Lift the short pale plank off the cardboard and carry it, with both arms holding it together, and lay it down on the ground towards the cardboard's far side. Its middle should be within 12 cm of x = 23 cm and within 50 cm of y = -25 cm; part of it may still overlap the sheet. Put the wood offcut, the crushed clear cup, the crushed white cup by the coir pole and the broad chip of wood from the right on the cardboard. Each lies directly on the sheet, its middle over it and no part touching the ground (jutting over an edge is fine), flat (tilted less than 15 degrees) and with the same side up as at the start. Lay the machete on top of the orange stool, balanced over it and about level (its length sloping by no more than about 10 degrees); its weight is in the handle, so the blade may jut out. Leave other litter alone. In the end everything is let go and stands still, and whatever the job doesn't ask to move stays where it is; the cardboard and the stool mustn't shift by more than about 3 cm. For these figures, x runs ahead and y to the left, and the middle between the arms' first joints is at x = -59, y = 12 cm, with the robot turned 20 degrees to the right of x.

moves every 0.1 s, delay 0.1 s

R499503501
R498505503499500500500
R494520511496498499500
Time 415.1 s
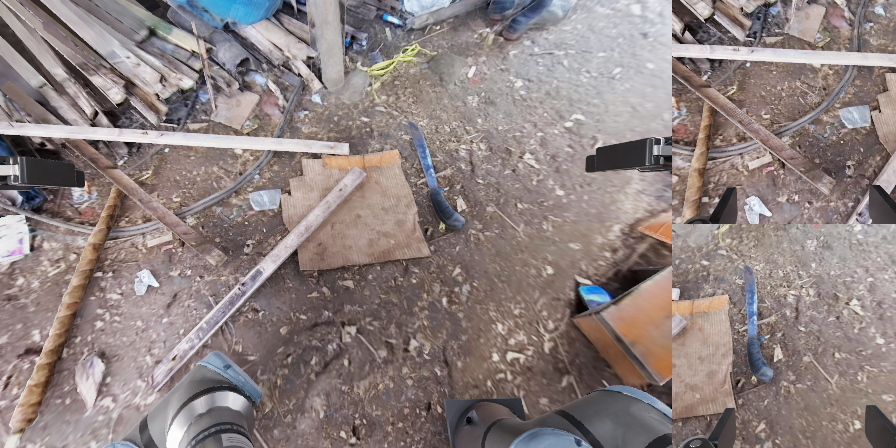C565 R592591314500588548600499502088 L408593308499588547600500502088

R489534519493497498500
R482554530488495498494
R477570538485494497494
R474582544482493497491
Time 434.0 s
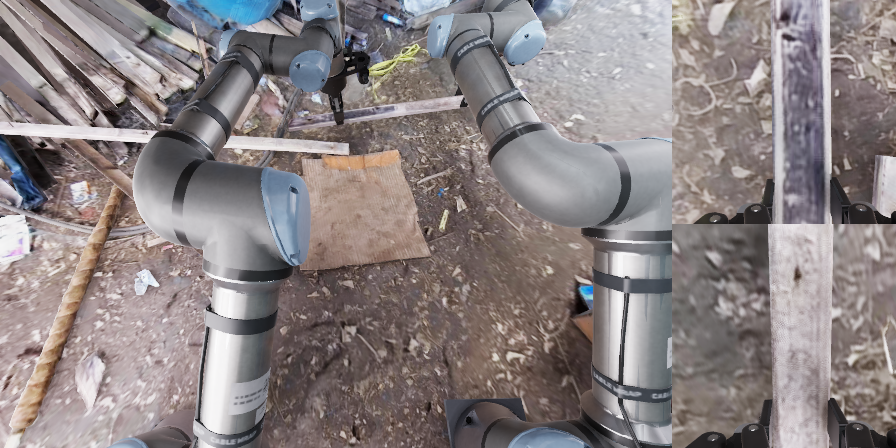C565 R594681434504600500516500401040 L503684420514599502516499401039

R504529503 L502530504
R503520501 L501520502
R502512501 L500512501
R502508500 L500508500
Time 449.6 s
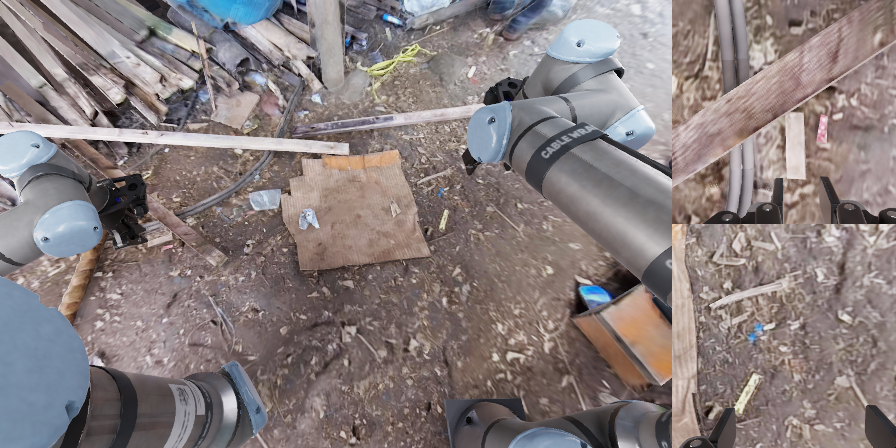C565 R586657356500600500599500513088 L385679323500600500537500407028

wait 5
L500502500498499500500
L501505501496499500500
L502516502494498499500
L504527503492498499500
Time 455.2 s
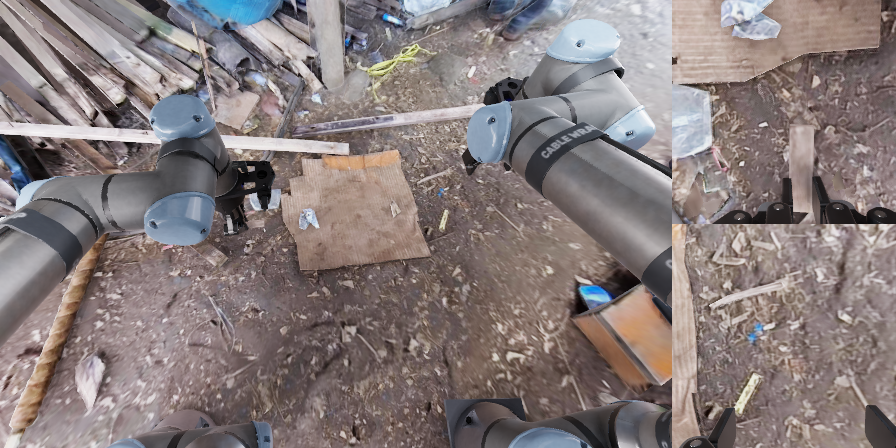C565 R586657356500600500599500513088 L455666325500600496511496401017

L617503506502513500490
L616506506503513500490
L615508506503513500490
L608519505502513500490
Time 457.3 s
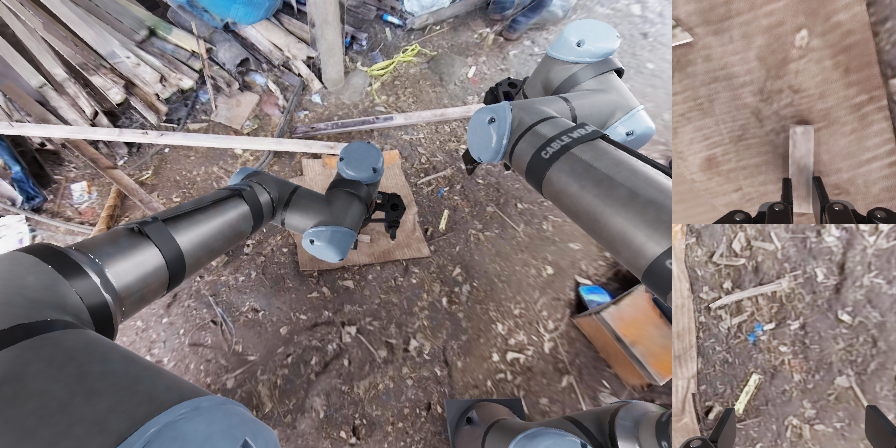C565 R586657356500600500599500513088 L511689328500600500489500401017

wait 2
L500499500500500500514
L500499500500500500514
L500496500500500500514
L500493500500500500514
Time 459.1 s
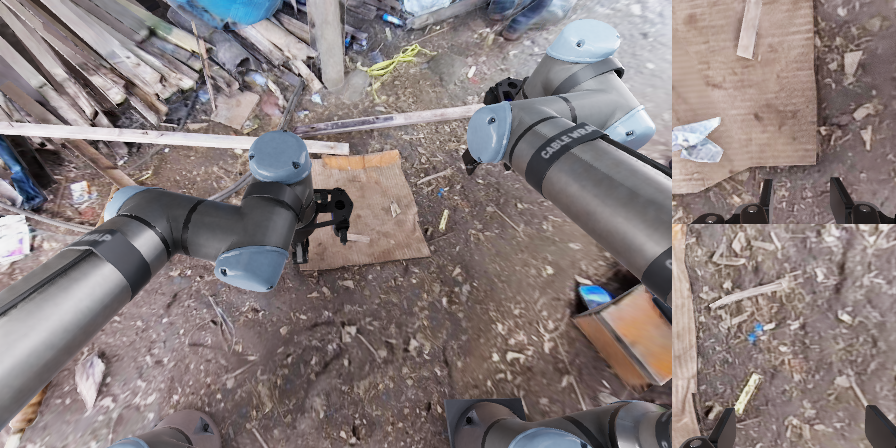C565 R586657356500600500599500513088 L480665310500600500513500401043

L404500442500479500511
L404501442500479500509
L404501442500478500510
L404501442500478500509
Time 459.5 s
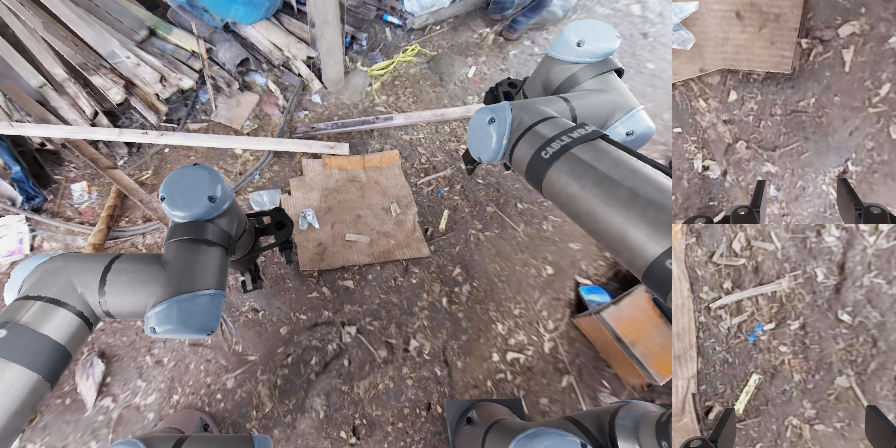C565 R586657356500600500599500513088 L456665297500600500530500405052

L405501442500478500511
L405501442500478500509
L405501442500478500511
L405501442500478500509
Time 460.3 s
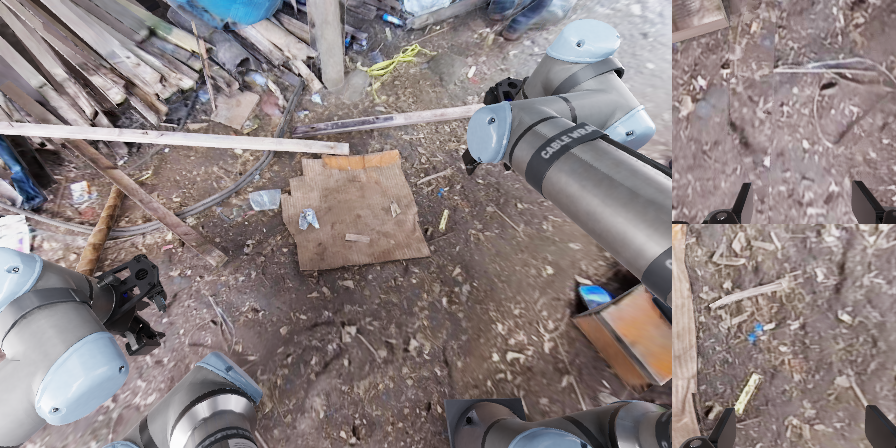C565 R586657356500600500599500513088 L409665270500600500562500422070

L411504445500480500510
L416507448500481500508
L429514455500484500507
L440519462500486500505
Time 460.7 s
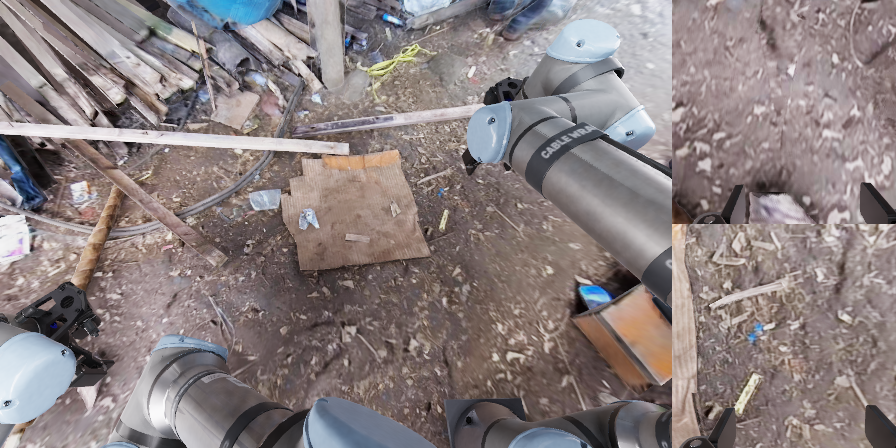C565 R586657356500600500599500513088 L385666257500600500576500435080

L458521472500490500500
L472522481500493500500
L483517489500496500500
L491513494
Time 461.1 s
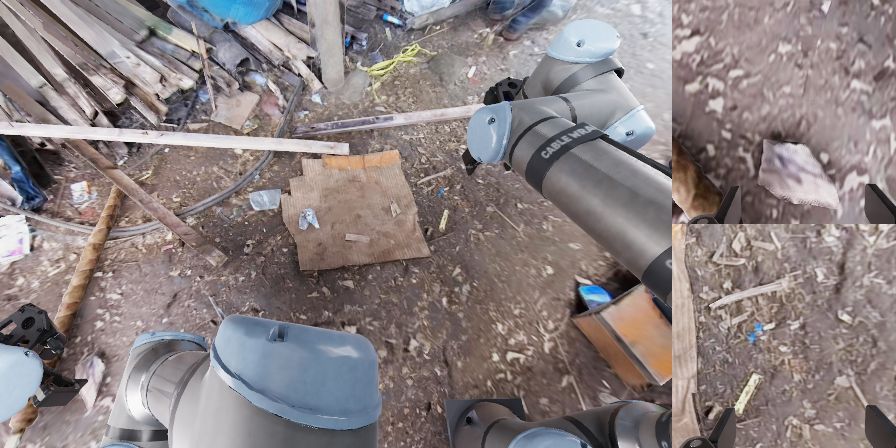C565 R586657356500600500599500513088 L375671251500600500580500441083

L495508497
L498504498
L499502499
hold
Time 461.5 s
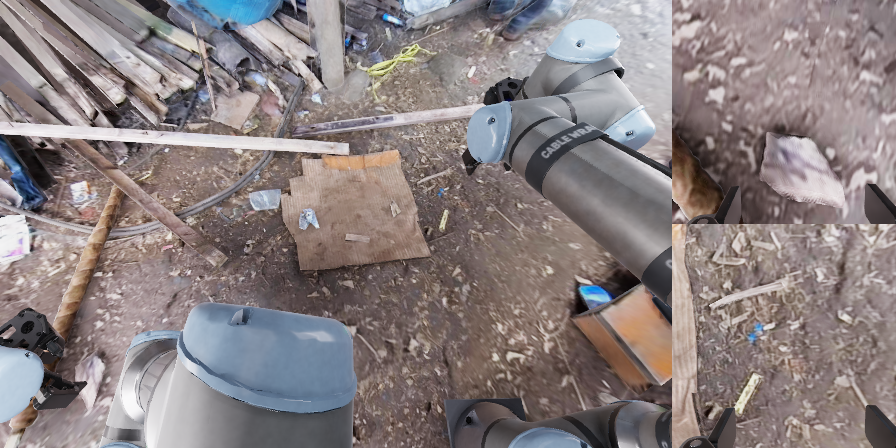C565 R586657356500600500599500513088 L374673250500600500581500442083

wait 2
L500503499
L500506499
L500518499
L501530500
L501540500
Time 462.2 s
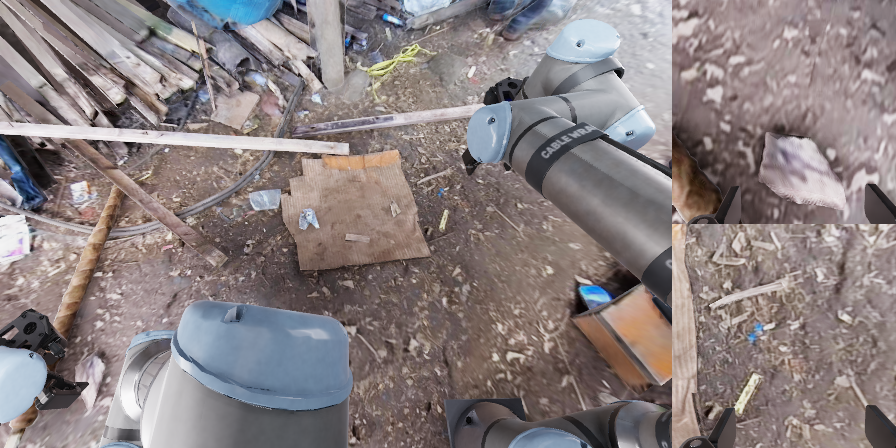C565 R586657356500600500599500513088 L374675249500600500581500442083

L501547500
L501540500
L501531500
L501521500
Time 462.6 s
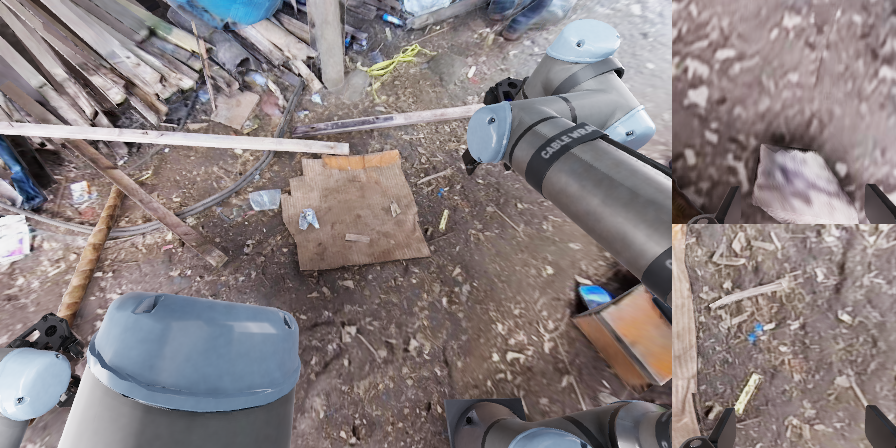C565 R586657356500600500599500513088 L374685249500600500581500442083

L500513500
L500508500
L500505500
L500503500
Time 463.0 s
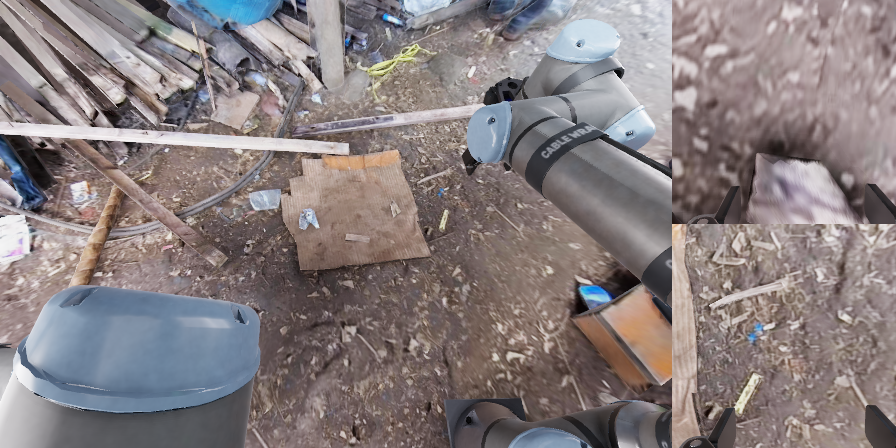C565 R586657356500600500599500513088 L374689249500600500581500442083

hold
hold
hold
hold
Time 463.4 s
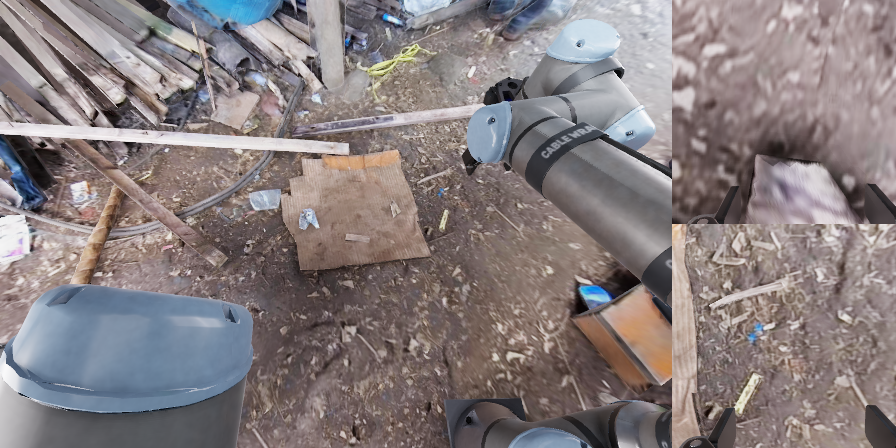C565 R586657356500600500599500513088 L374689249500600500581500442083

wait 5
L500499500500500500460
L500499500500500500460
L500499500500500500460
hold
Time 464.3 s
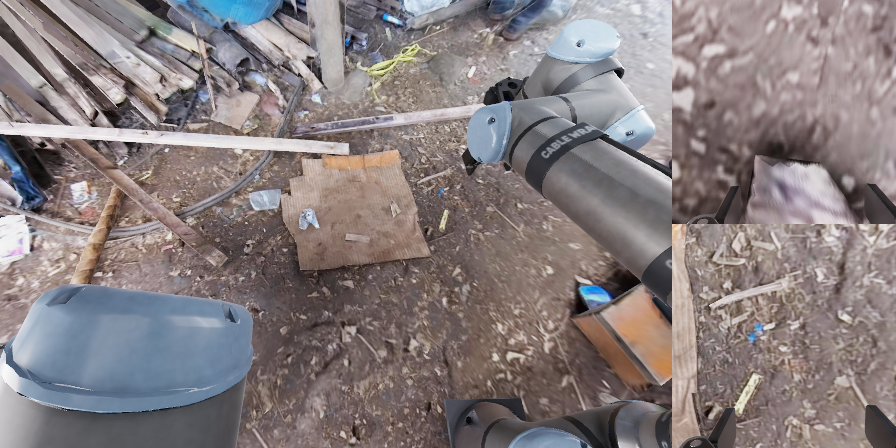C565 R586657356500600500599500513088 L374689249500600500581500442078

L500499500500500500460
L500500500500500500460
L500500500500500500460
L499497500500500500460
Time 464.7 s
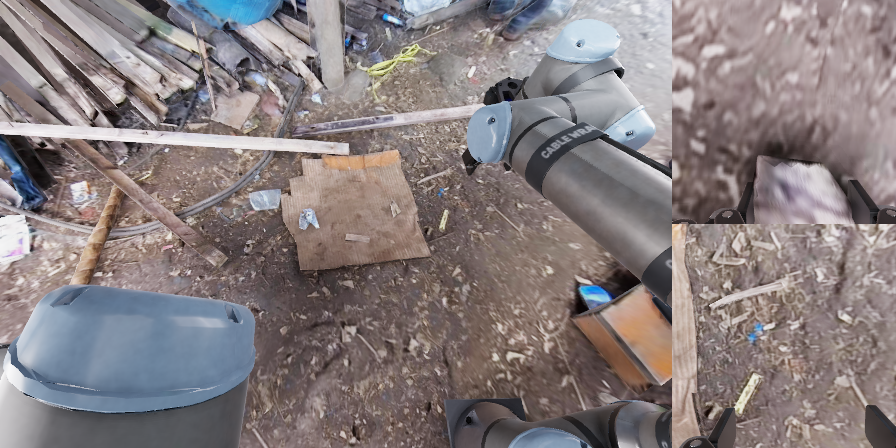C565 R586657356500600500599500513088 L374689249500600500581500442064

L499494500
L499477500
L499461500
L507441508500501500490
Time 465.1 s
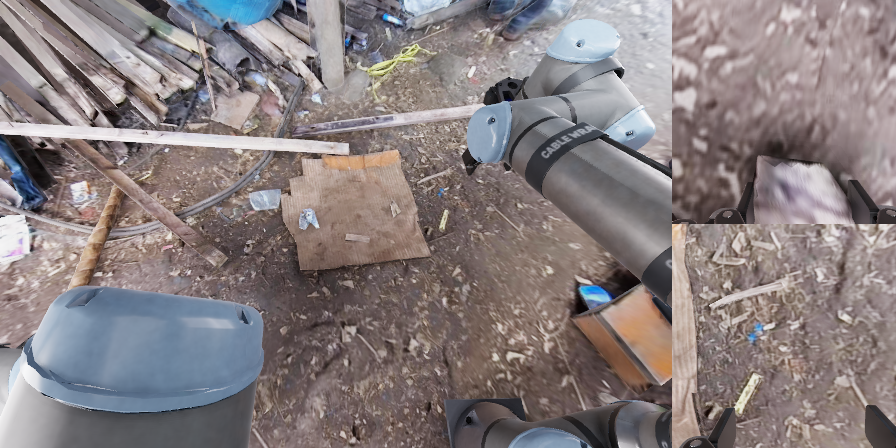C565 R586657356500600500599500513088 L374687249500600500581500442064

L515425515500503500490
L535430533500506500490
L551440548500508500490
L566459561500510501490
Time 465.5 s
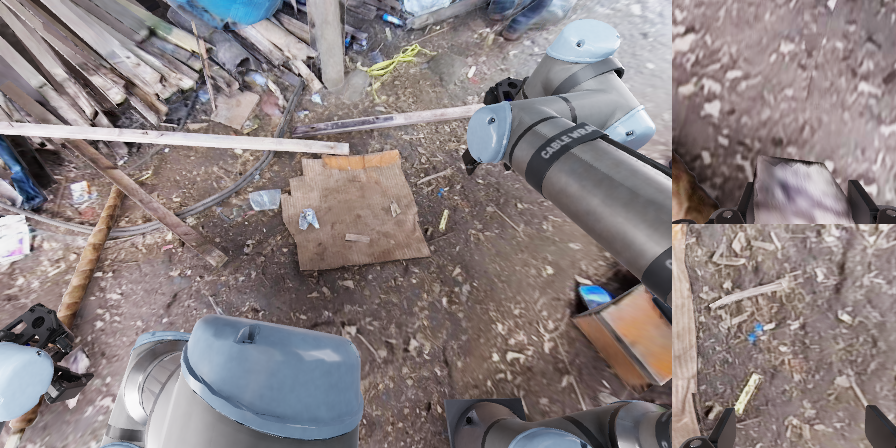C565 R586657356500600500599500513088 L377672253500600500580500440064

L575474569500512501490
L580485573500513501490
L582492575500513500490
L583496576500513500490
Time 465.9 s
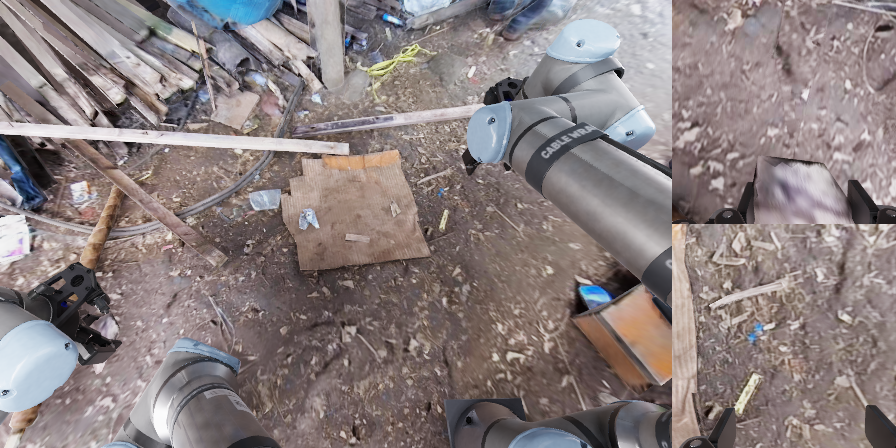C565 R586657356500600500599500513088 L394664269500600500574500433064

L584499577500513500490
L584500577500513500490
L585500578500513500490
L585501578500514500490
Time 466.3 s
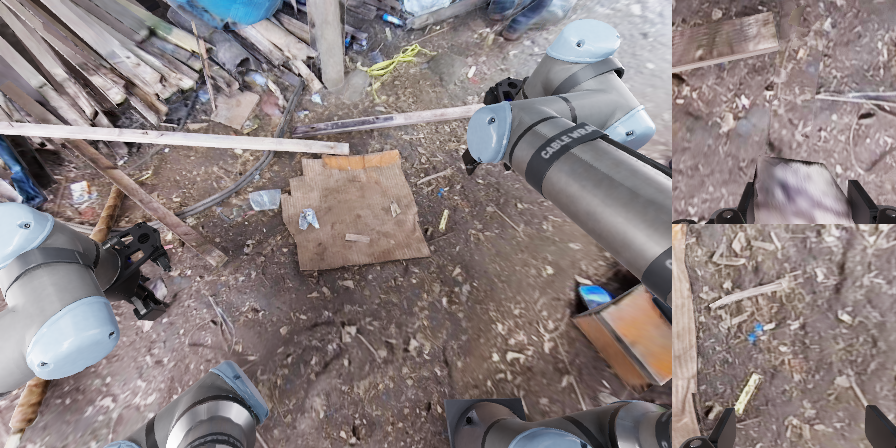C565 R586657356500600500599500513088 L413664287500600500566500425064

L586501578500514500490
L586501578500514500490
L586501578500513500490
L586501578500513500490
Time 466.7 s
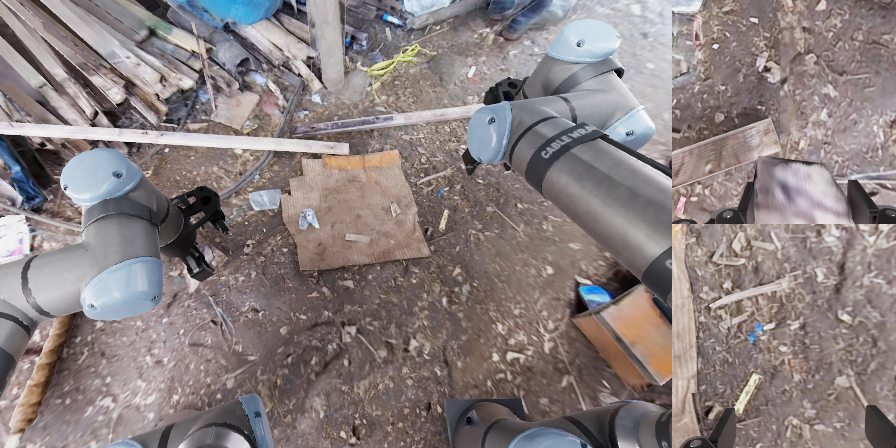C565 R586657356500600500599500513088 L436663308500600500556500417064

L586502579501513500490
L586502579501513500490
L586502579501513500490
L586502578500513500490
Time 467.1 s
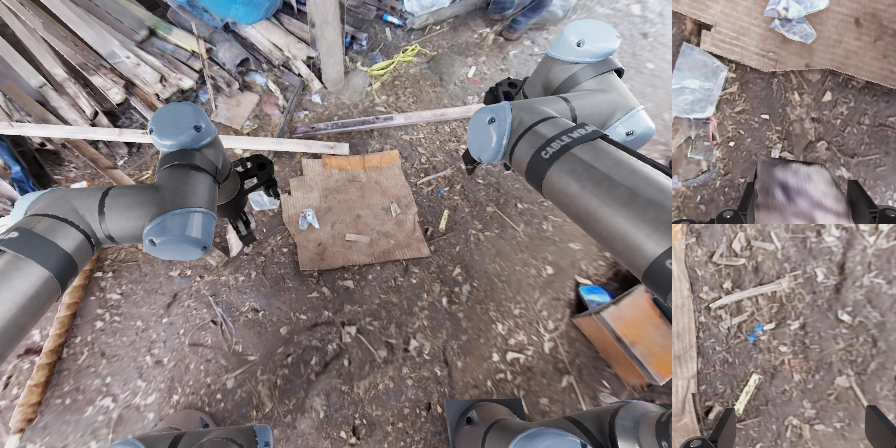C565 R586657356500600500599500513088 L456663327500600500547500412064

L585502578500514500490
L585502577500514500490
L585503577500514500490
L583509575500513500490
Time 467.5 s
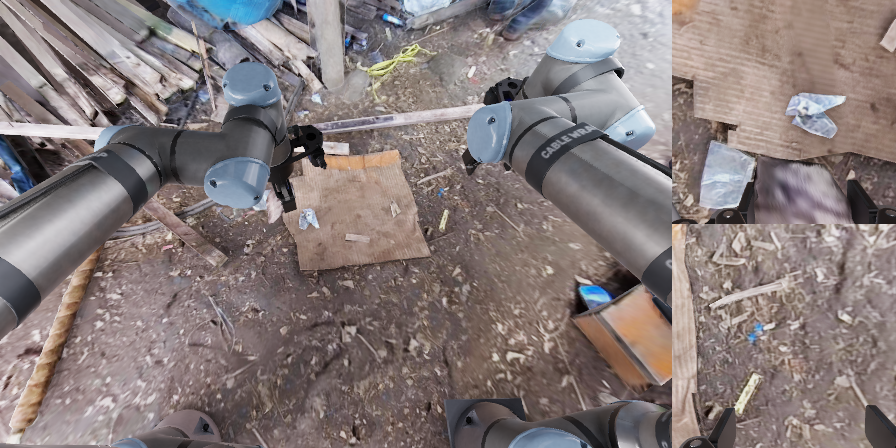C565 R586657356500600500599500513088 L473663343500600500538500407064

L580516573500513500490
L570533563500511500490
L560548554500509500490
L542562537500506500490
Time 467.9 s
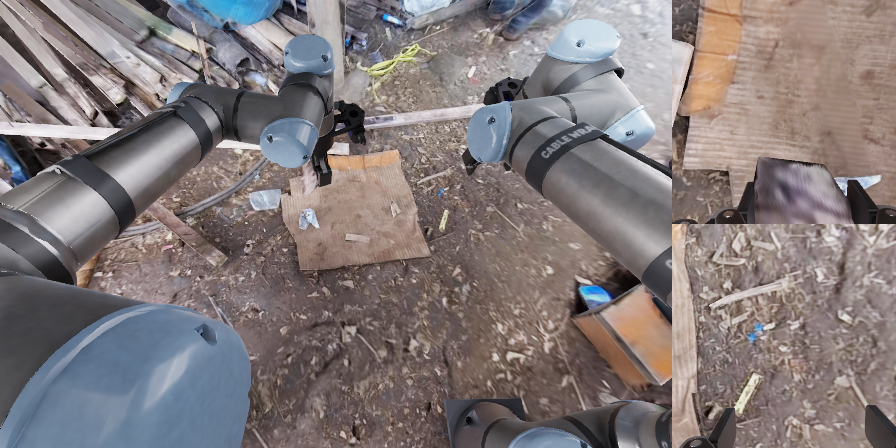C565 R586657356500600500599500513088 L492667360500600500528500404064

L527570524500504500490
L515563513
L508554506
L504539502
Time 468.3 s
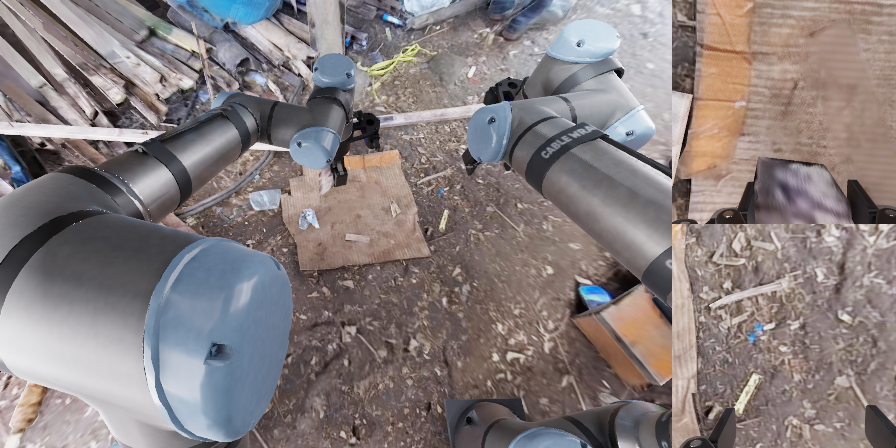C565 R586657356500600500599500513088 L500681368500600500524500403064

L502527500
L502517499
L501511499
L501507499
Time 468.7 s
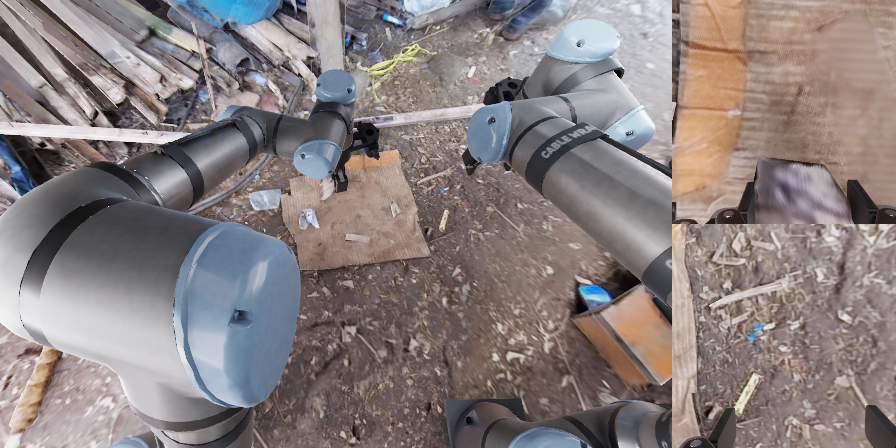C565 R586657356500600500599500513088 L500688368500600500524500403064

L501505499
L501504499
L501503499
L501502499
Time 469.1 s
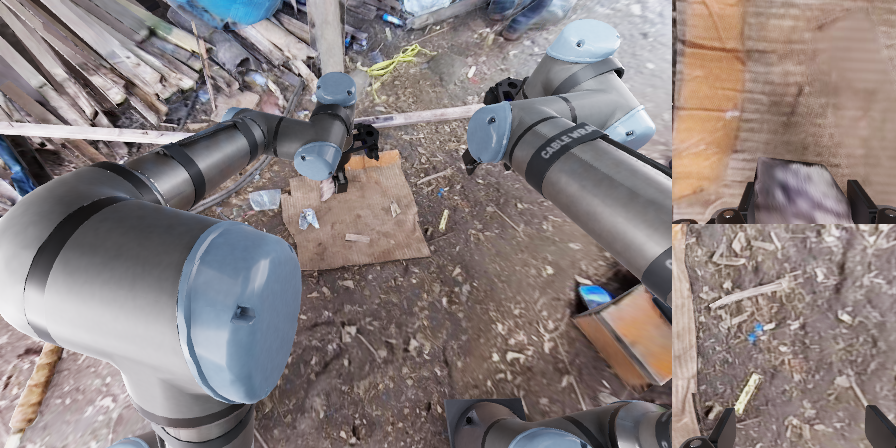C565 R586657356500600500599500513088 L500689368500600500524500403064

hold
hold
hold
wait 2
L500500500500500500514
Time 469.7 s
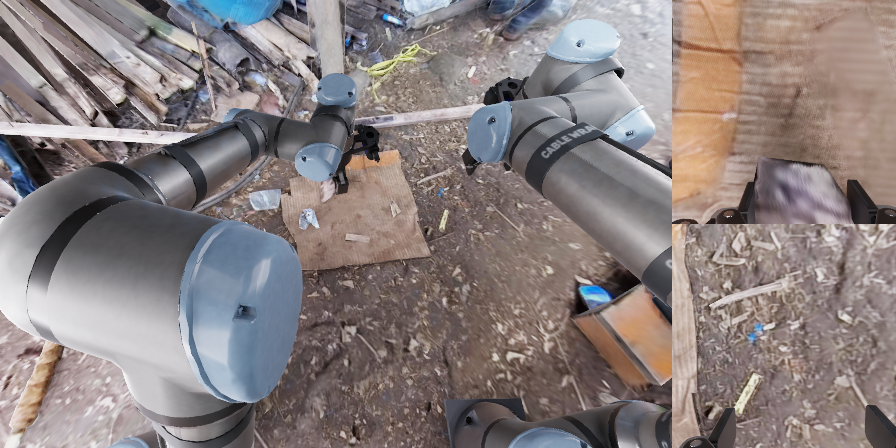C565 R586657356500600500599500513088 L501690368500600500524500403063

L500499500500500500514
L500496500500500500514
L500493500500500500514
L500476500500500500514
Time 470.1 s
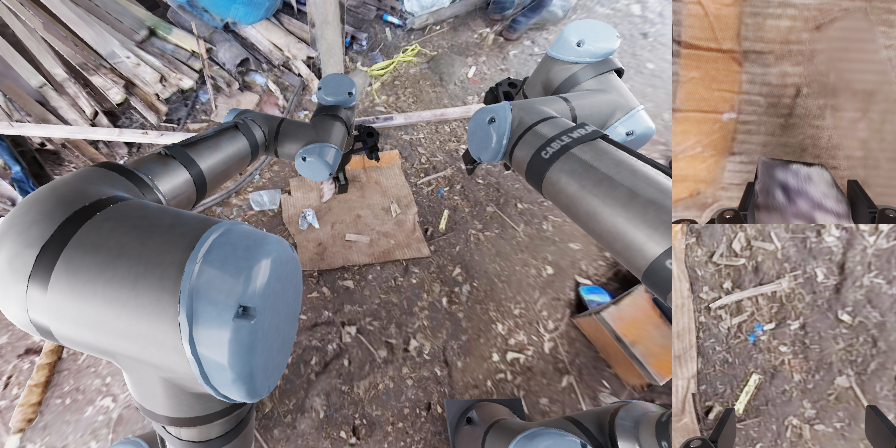C565 R586657356500600500599500513088 L501690368500600500524500403070

L500459501
L495435497
L489418491
L473417475
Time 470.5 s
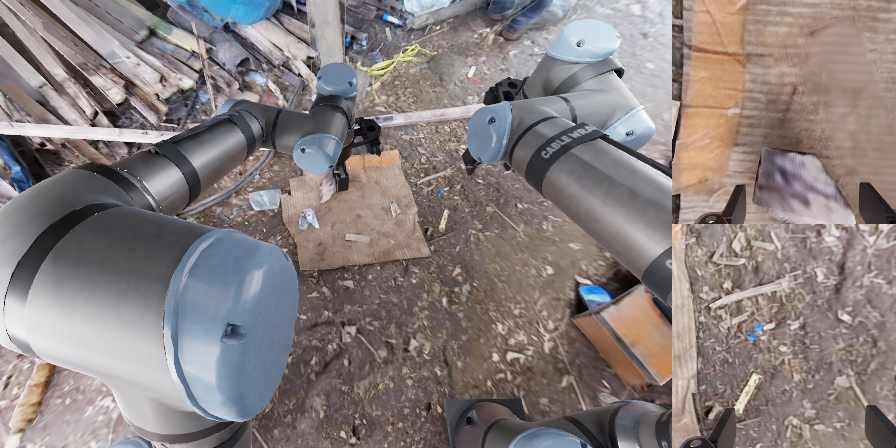C565 R586657356500600500599500513088 L500680367500600500523500403078

L457422460
L442436445
L432451434
L426462428500500500506
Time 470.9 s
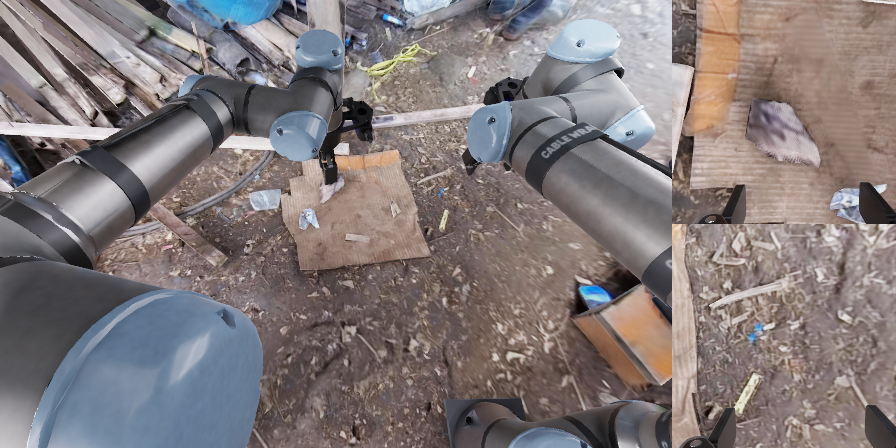C565 R586657356500600500599500513088 L492664359500600500523500403078

L423470424500500500506
L421474423500500500507
L421476422500500500507
L423478424500500500505
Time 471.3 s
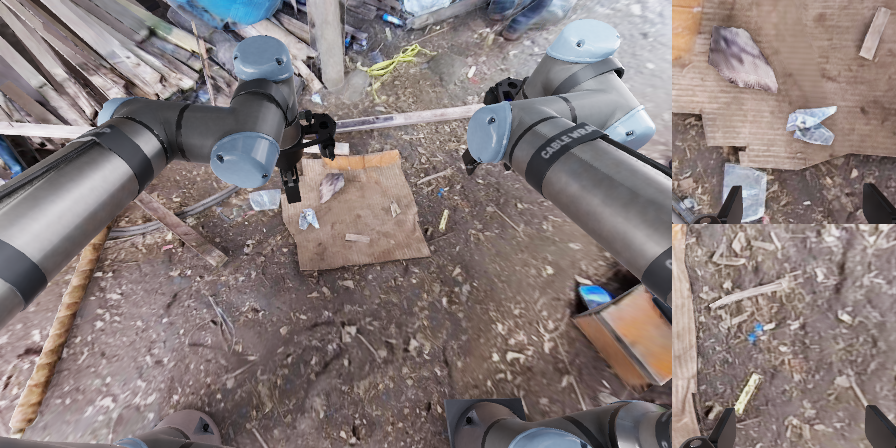C565 R586657356500600500599500513088 L473656342500600500523500403083

L426480426
L434482434
L441484441
L454488453
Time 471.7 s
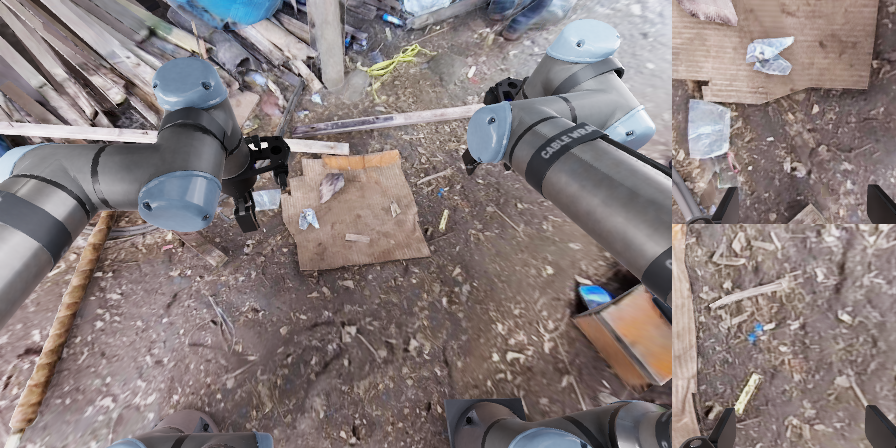C565 R586657356500600500599500513088 L456651324500600500523500403086

L463490463
L475493475
L484495484
L490497491
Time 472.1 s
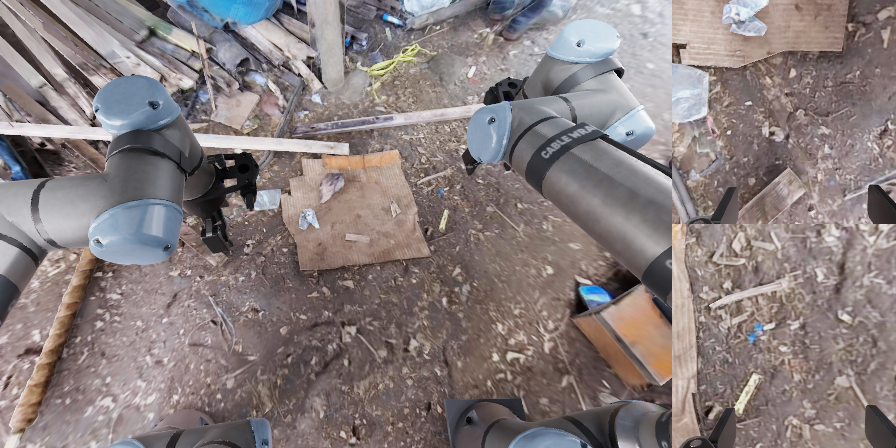C565 R586657356500600500599500513088 L446648315500600500523500403086

L494498495
L497499497
L498499499
hold
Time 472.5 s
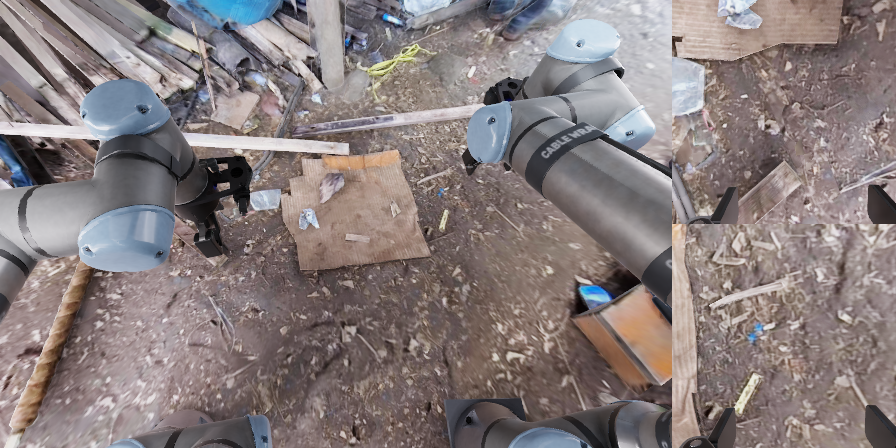C565 R586657356500600500599500513088 L444648313500600500523500403086

hold
hold
hold
hold
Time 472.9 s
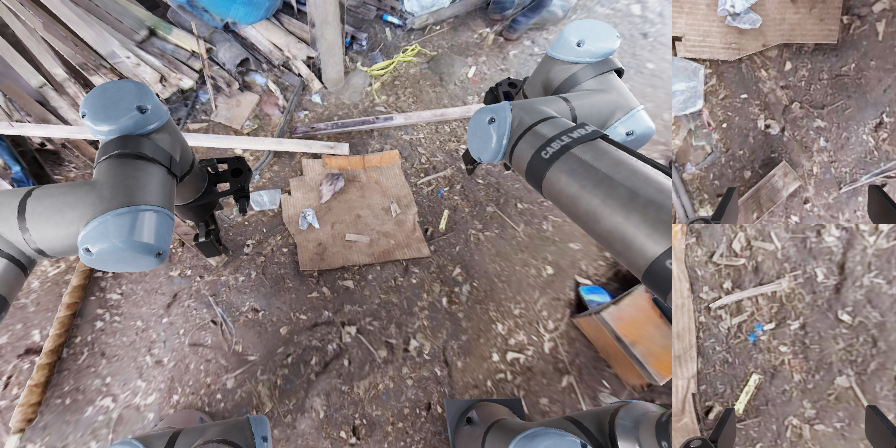C565 R586657356500600500599500513088 L444648313500600500523500403086

hold
hold
hold
hold
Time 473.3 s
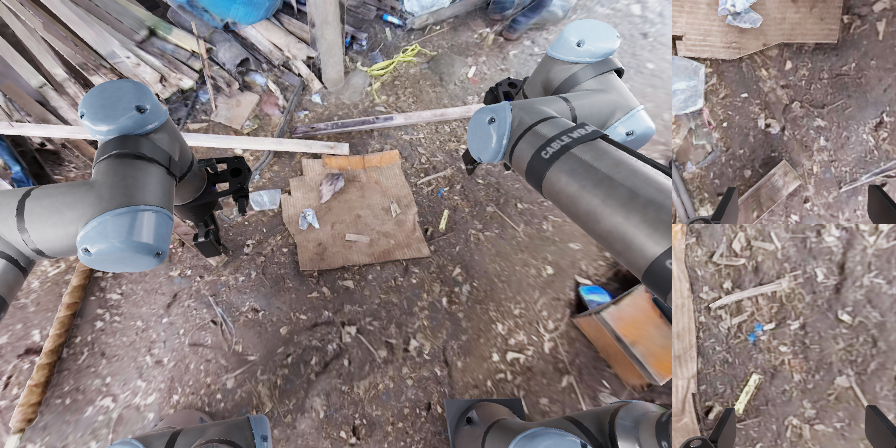C565 R586657356500600500599500513088 L444648313500600500523500403086

hold
hold
hold
hold
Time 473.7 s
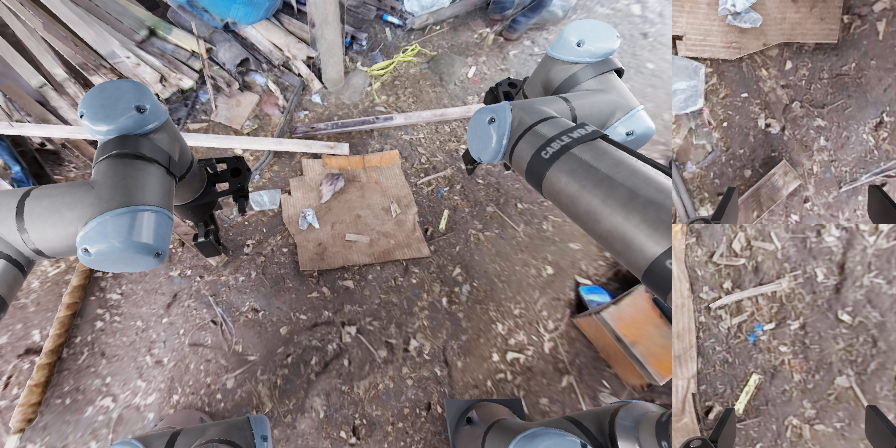C565 R586657356500600500599500513088 L444648313500600500523500403086

done
